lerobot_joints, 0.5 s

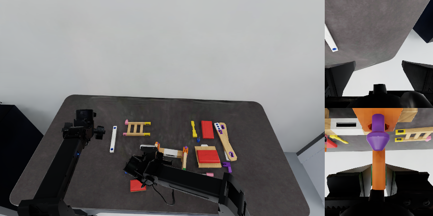R joints 68 121 100 -45 57 62, 317 78 153, 85 -10 -52, 12 99 0, 12. L joints 7 83 72 -40 -23 10, 378 418 200, 52 46 -73, -20 89 42, 86. Camera -55 41 886, 66 1 -75, 4 -100 2
{"right_j1.pos": 67.5, "right_j2.pos": 120.9, "right_j3.pos": 99.8, "right_j4.pos": -44.6, "right_j5.pos": 57.3, "right_j6.pos": 62.0, "right_grip.pos": 14, "left_j1.pos": 7.2, "left_j2.pos": 83.2, "left_j3.pos": 72.0, "left_j4.pos": -40.1, "left_j5.pos": -22.9, "left_j6.pos": 10.2, "left_grip.pos": 98}

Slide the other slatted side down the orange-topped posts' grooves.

{"right_j1.pos": 67.5, "right_j2.pos": 121.8, "right_j3.pos": 97.6, "right_j4.pos": -41.8, "right_j5.pos": 56.8, "right_j6.pos": 61.9, "right_grip.pos": 0, "left_j1.pos": 7.2, "left_j2.pos": 83.2, "left_j3.pos": 72.0, "left_j4.pos": -40.1, "left_j5.pos": -22.9, "left_j6.pos": 10.2, "left_grip.pos": 100}
